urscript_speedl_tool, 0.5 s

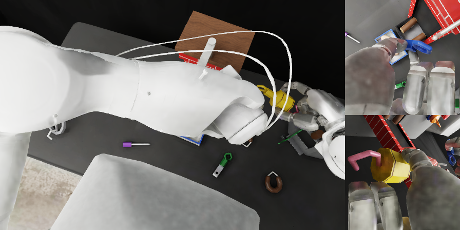R 298 622 245, -56 76 32, -45 5 -89, 44, tips -50 -72 198, -49 -125 198, -22 -77 96, -3 -81 91, 17 -87 82. L 112 592 241, -36 62 70, 86 51 0, 9, tips -37 94 189, -37 110 190, -17 82 97, 2 84 90, 22 86 82. Camera 875, 0 95 32, 100 0 0

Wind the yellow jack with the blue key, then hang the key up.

speedl(in_tool([0.000, 0.000, 0.000, 0.00, 0.00, 0.00]), a=5) # right
rq_move(255) # right
set_thumb([0.000, 0.000, 0.000]) # right
set_index([0.000, 0.000, 0.000]) # right
set_middle([0.000, 0.000, 0.000]) # right
set_ring([0.000, 0.000, 0.000]) # right
set_little([0.000, 0.000, 0.000]) # right
speedl(in_tool([0.000, -0.001, 0.000, 0.00, 0.00, 0.00]), a=5) # left
rq_move(255) # left
set_thumb([0.000, 0.000, 0.000]) # left
set_index([0.000, 0.000, 0.000]) # left
set_middle([0.000, 0.000, 0.000]) # left
set_ring([0.000, 0.000, 0.000]) # left
set_little([0.000, 0.000, 0.000]) # left
